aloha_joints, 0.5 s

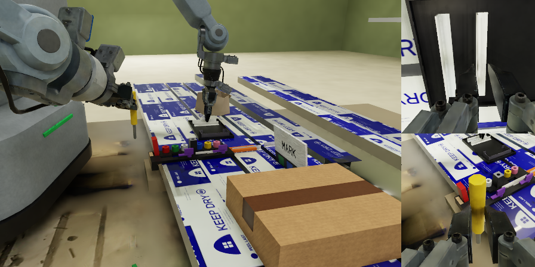R joints -73 17 -14 116 29 10 -22, 237 -85 277, 23 84 -49, 97 -26 0, 13. L joints -16 -41 104 -69 -141 38 -20, 410 391 103, -9 -4 -100, 20 -98 2, 14. Camera 379 -722 448, 1 94 -34, 100 -1 0
[-0.284, -0.715, 1.816, -1.212, -2.466, 0.656, -0.356, 0.14, -1.277, 0.292, -0.250, 2.025, 0.508, 0.174, -0.392, 0.13]

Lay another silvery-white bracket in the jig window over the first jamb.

[-0.263, -0.738, 1.825, -1.177, -2.461, 0.660, -0.332, 0.00, -1.277, 0.292, -0.250, 2.025, 0.508, 0.174, -0.392, 0.00]
